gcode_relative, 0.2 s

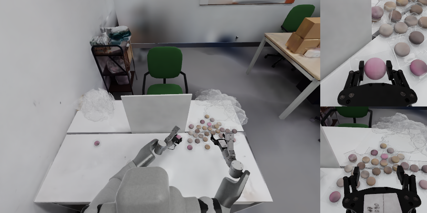R 422 -445 228, 96 0 -28, 1 -100 3, 70. L 520 -200 67, 59 -59 -55, -70 -71 0, 41. Camera -73 -46 1124, 66 -2 -75, -5 -100 -2

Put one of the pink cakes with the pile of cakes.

T2 G91 G1 X6.1 Y-22.5 Z-16.3 A0.6 B0.5 C-1.5 S36.8
